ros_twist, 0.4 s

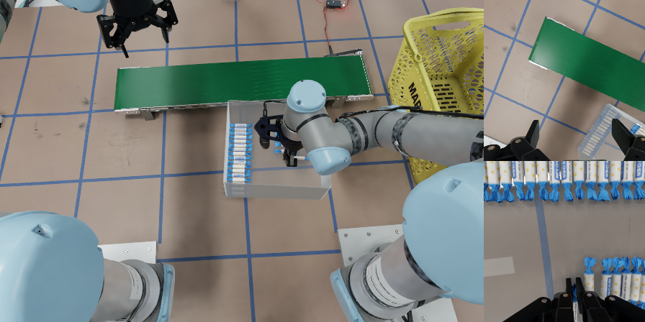R 343 -132 18, 0 1 -100, 99 -10 0, 9. L 477 199 342, -1 5 -100, 43 -90 -5, 89. Camera -38 20 897, 39 -2 -92, -6 -100 -1

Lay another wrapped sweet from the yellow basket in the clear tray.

right_twist: {linear: {x: -0.003, y: 0.041, z: 0.001}, angular: {x: 0.00, y: 0.00, z: 0.00}}
right_gripper: {position: 0.000}
left_twist: {linear: {x: 0.000, y: 0.000, z: 0.000}, angular: {x: 0.00, y: 0.00, z: 0.00}}
left_gripper: {position: 0.089}
